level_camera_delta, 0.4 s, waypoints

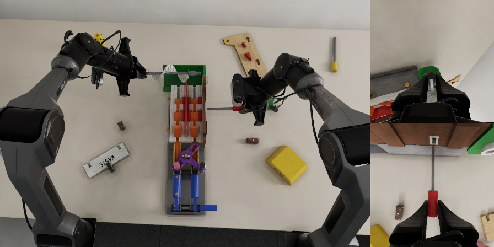R 164 769 366, -33 95 0, 0 -1 100, 15. L -136 730 459, 50 83 22, 0 -26 97, 12. Camera 840, -1 93 38, 100 1 0

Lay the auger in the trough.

R496500499497503501485 L500500500500500500488
